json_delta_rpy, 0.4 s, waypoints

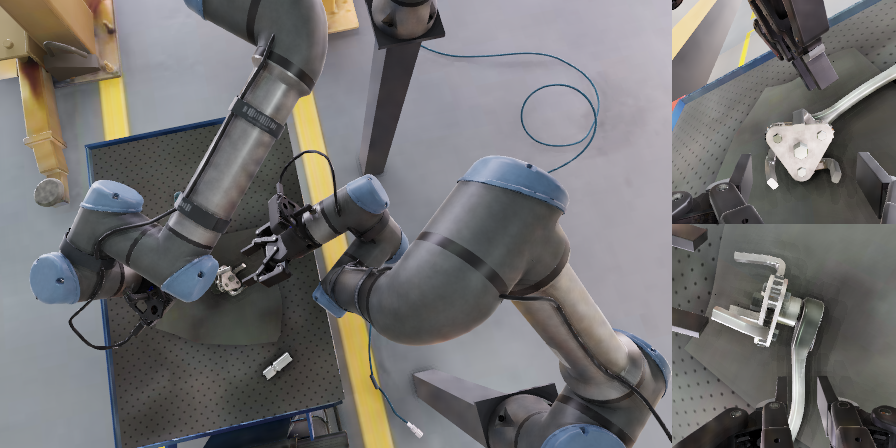R 573 23 52, -41 -9 -91, 78 48 -40, 22. L 465 46 59, 88 20 -42, -2 -88 -47, 71. Camera 314 215 995, -5 -23 -97, -98 21 0

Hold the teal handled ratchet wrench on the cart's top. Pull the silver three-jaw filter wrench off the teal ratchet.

{"right": {"position": {"x": -14.7, "y": -2.1, "z": -30.1}, "rotation": {"roll": 0.0, "pitch": 0.0, "yaw": 0.2}}, "left": {"position": {"x": 49.0, "y": 9.9, "z": -20.9}, "rotation": {"roll": -0.5, "pitch": -0.7, "yaw": 0.0}, "grip": 0.80}}
